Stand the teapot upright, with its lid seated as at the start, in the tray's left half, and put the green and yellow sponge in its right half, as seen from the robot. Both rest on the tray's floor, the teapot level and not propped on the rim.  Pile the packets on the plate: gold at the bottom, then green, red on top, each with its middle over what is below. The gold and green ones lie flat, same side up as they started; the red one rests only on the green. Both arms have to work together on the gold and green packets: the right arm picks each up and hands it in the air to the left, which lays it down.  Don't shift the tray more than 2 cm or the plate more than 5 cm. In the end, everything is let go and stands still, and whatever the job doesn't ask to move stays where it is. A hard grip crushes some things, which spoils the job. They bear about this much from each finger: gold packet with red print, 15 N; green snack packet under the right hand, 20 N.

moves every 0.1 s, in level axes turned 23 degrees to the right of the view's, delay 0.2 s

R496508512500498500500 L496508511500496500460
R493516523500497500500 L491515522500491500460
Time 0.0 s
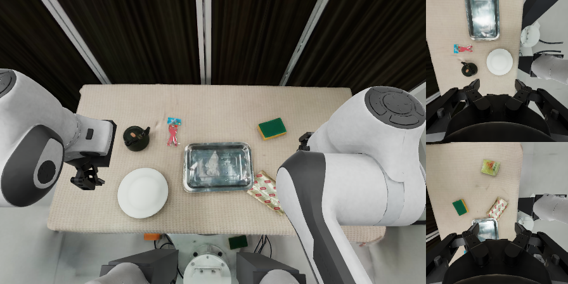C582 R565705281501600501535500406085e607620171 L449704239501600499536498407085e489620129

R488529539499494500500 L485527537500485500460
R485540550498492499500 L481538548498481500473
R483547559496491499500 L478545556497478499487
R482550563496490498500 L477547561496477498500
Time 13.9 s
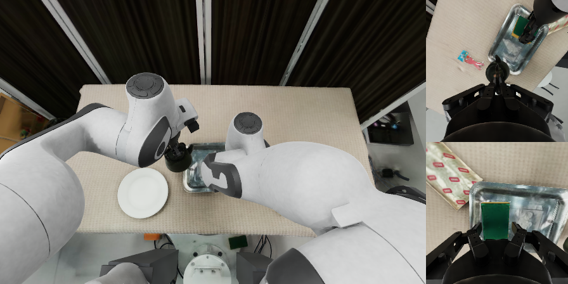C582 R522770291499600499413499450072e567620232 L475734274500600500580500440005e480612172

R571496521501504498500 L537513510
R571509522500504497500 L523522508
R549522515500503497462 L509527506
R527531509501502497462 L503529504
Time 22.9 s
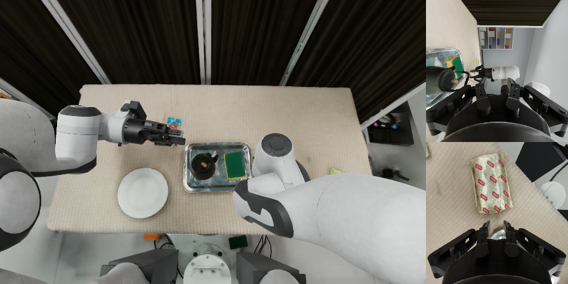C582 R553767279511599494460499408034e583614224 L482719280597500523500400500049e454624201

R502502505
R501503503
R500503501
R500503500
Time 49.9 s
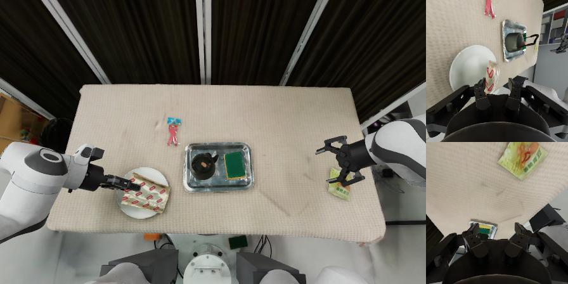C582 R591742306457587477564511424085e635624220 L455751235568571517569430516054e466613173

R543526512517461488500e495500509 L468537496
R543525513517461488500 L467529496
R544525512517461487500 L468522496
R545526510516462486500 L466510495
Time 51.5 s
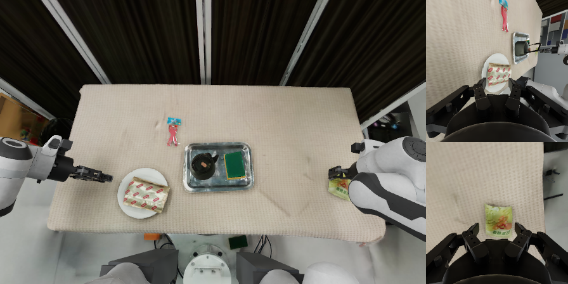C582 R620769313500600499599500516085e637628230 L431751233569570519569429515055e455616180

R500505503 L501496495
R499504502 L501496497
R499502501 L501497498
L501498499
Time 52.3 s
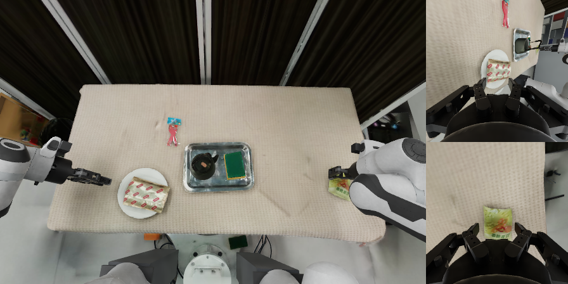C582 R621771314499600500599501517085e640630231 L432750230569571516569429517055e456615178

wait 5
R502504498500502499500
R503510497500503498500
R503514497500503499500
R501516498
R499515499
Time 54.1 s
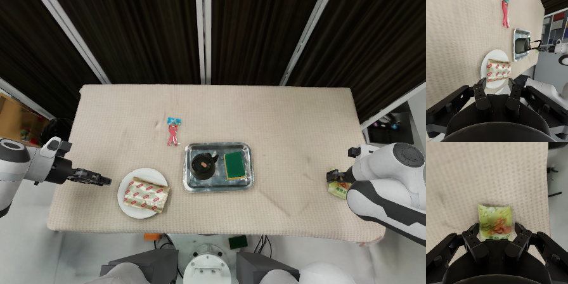C582 R622777312502600500599498514085e640632234 L432750230569571516569429517055e457615178

R497506504
R496506503
R497506503
R497504502
R499502501 L498500501
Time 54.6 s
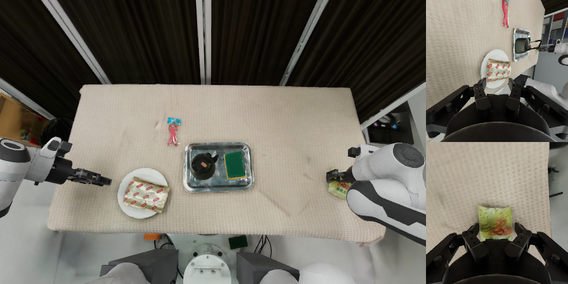C582 R622777313501600500599499514085e641633235 L432750230569571516569429517055e456615178

hold
hold
hold
hold
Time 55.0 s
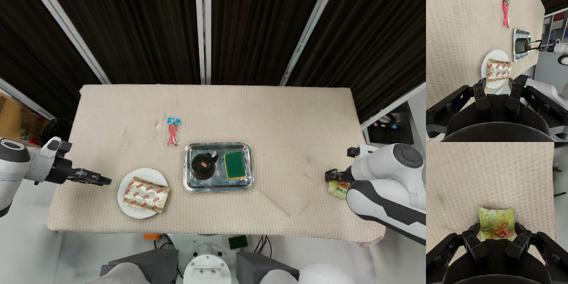C582 R621779313500600500599500514085e642634235 L431750230569571516569429517055e456615179

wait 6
R501498499500500499492
R501498499500500499492
R501498499500500499493
hold
R499501498
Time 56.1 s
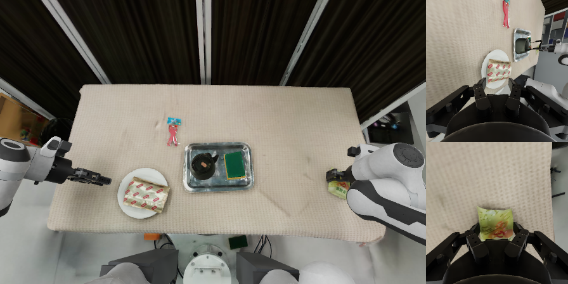C582 R622778314500600500599500514077e642634235 L431750230569571516569429517055e456615179

R499501498
R499501498
R499501498
R499501498
hold
L503485503501500496495
L505469506502500493495
R500486499 L508448511503500488500
R500471499 L509432515504499485500
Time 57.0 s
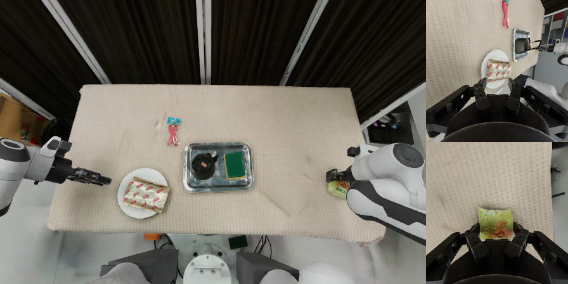C582 R622778313500600500599500514077e642634235 L431750230569571516568429517054e456615179

R496453498499501500500 L518429523505498483500
R495440496499502499500 L528431530505497481500
R482439489499507498500 L542449541506496481500
R469444483498512497500 L553465548505496480500
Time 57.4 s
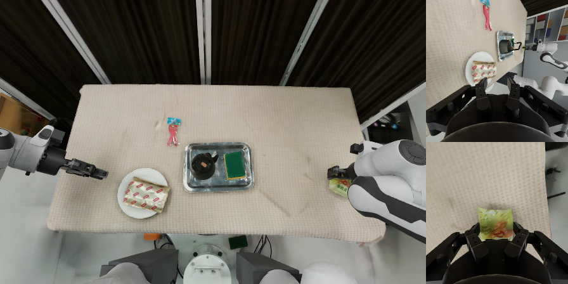C582 R620771315498600501599501511077e639630231 L435733235580558516556418513050e457615177

R450457475497519497500e429460472 L560480552505497481500
R437467472497524497500e439469474 L564488553504498481500
R431474471497528496500 L563494553503498480500
R428476473498530497500 L561496552503498480500
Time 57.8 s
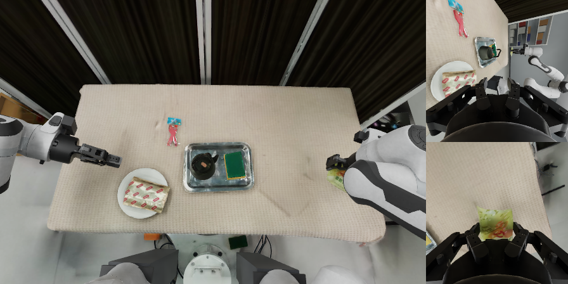C582 R610755313497600502600503501077e629621222 L447722246588543520542410509050e459615178

R426474477499532500500 L559496552503498480500
R425470481500532502500 L557494552503498480500
R422466483500532503500 L555493552504498481500
R420463483500532505500 L553492553505498481500
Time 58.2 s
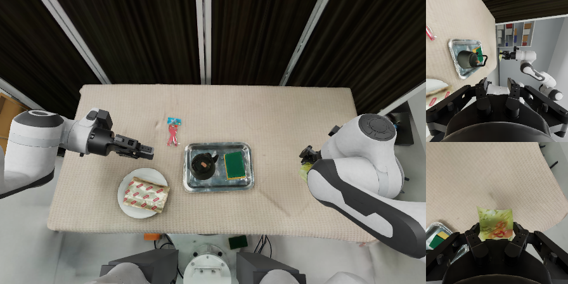C582 R585749304504600500594496467077e616615216 L468721262595524521523403505050e458617187

R418461483501532505500e506501493 L544493546505498484500
R417459484501531505500e504501496 L535494539505498486500
R415457484500531505500 L519495527504498490500
R413456484500531505500 L507494517503497494500
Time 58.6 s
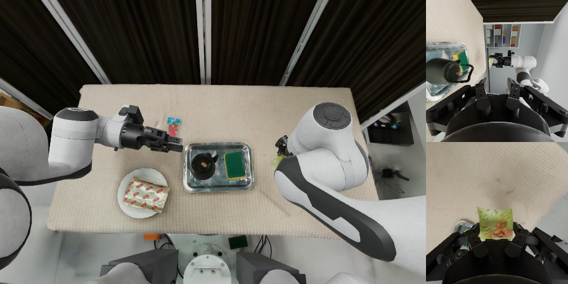C582 R565743298505600500580496441077e612614215 L483720274597509521508400503050e457621196

R414457485500531504500 L499493511502497496500
R415458485500531503500 L497492508502497497500
R422464488499528502500e470497507 L497491507502497497500
R428469491499525501500e466497508 L497492507502497497500
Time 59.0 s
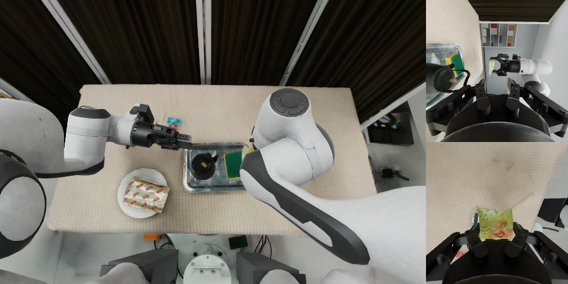C582 R538733291502600501553500415077e608613215 L489721279598503520503400502050e456624201

R440475495499520501500 L498493505502497498500
R450478498499517501500 L498496503501498498500
R467483502498511501500 L498498501
R479486503498506501500
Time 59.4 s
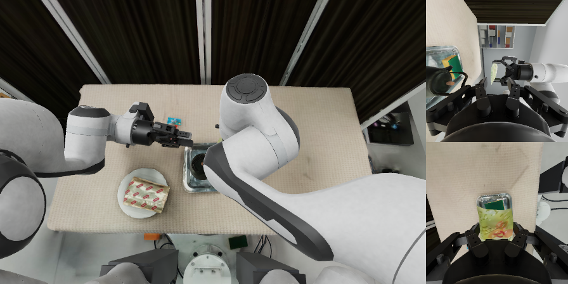C582 R519726286502600502530501405077e602612217 L488719281597501522501400501050e456624201

R487488503498502502500
R490488502498501502500
R490488501498500503500
R490487501498500503500
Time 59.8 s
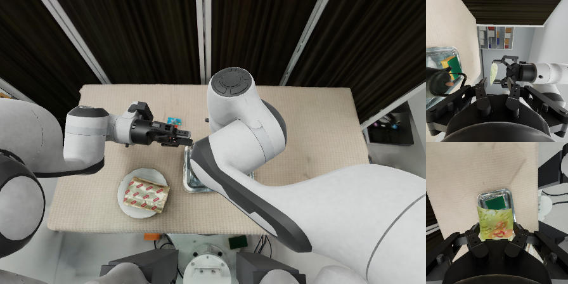C582 R514725286503600502524501403077e597612217 L488719281597500523500400500050e456624201

R491489501
R494492500
R497496500
hold
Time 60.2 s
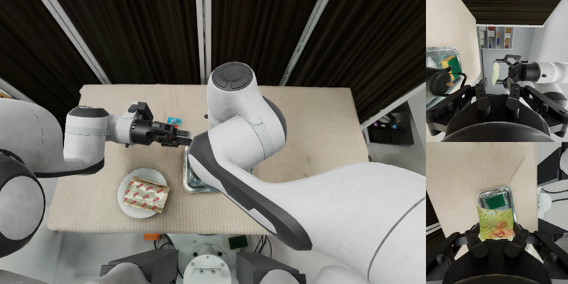C582 R512723286501600501522500402077e597612217 L488719281597500523500400500050e456624201

hold
R502501500
R502501500
hold
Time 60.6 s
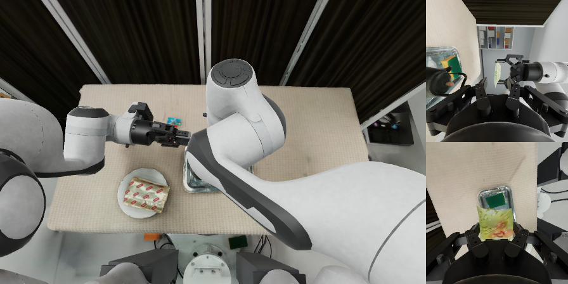C582 R511722286500600500524500403077e597612217 L488719281597500523499400501050e456624201

hold
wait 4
L514499502
L527497505
L540498507
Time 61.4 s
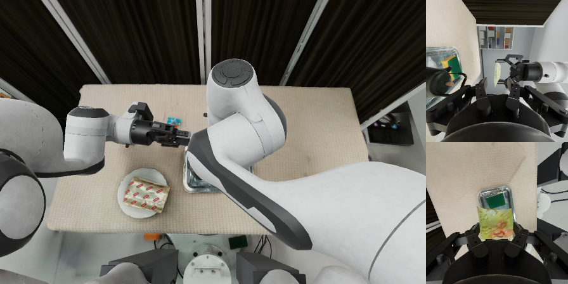C582 R512722286501600500524500403077e597612217 L488719281597499523499400501050e456624202

L547500508
L546501507500500503500
L541500506500500504500
L526499503500499504500
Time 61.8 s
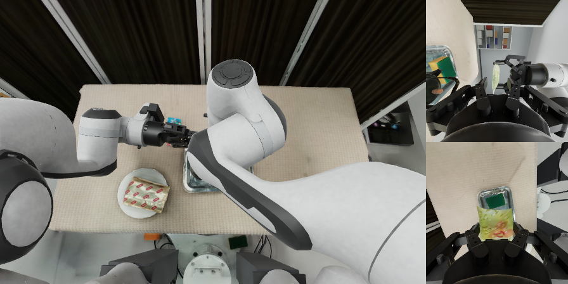C582 R512722286501600500524500403077e597612217 L498719284597497523497400500050e458624203

L512498500500499504500
L503497498500499504466
L499497497500499504466
L499497497500499504469
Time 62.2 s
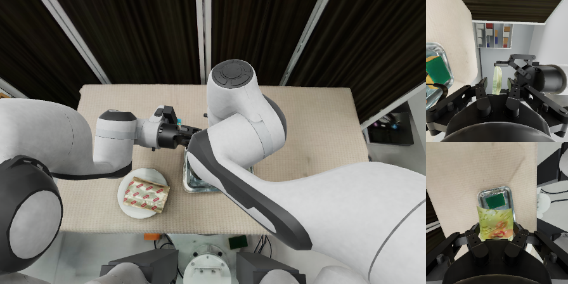C582 R512722286501600500524500403077e597612217 L507719286597497522497400500049e461624204

L499498497500499503484
L499497497
L500497497
L500497498
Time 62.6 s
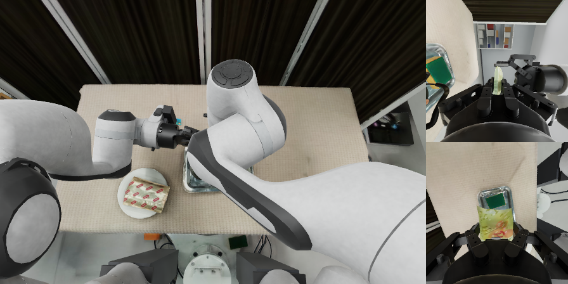C582 R512722286501600500524500403077e597612217 L506719286597499523499400500016e462623203

L501498498
hold
hold
hold
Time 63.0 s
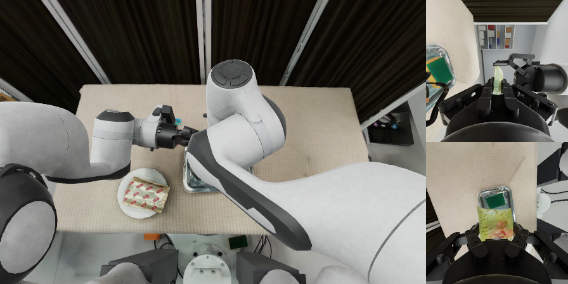C582 R512722286501600500524500403077e597612217 L506718285597501523501400499016e462622201

hold
R500500501500501500508
R500500501500501500508
R500500501500501500507
hold
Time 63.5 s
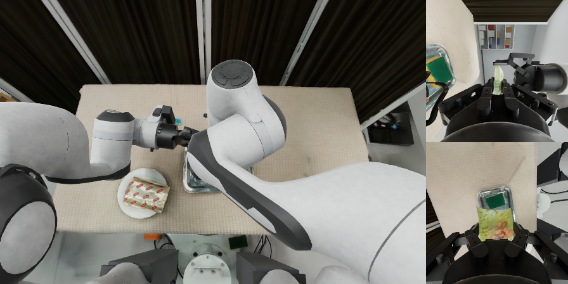C582 R512722286501600500524500403082e597612217 L507718285597500523500400500016e462622201

hold
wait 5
R502485500
R505471501
R524462505 L483501498
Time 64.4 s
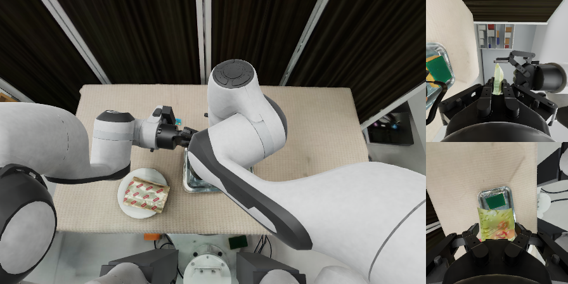C582 R512722287501600500523500403085e597612217 L507718285597500523500400500016e462622201

R541455510 L467501494
R561459514e568510492 L448505482499500503500
R573466515e574514490 L434510470499501506500
R576474513 L436517456498502511500
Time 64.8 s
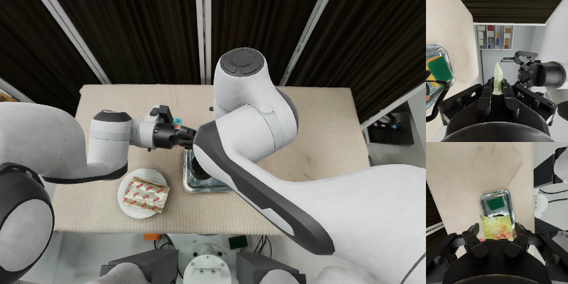C582 R515716288501600499522499402085e601612216 L505718285597499524499400500016e461622201

R575481510500497501500 L444521445498503515500
R564486506501496501500 L455523438498504518500
R553489504501496500500 L464523432498505521500
R534493500501496500500 L467525429498504523500
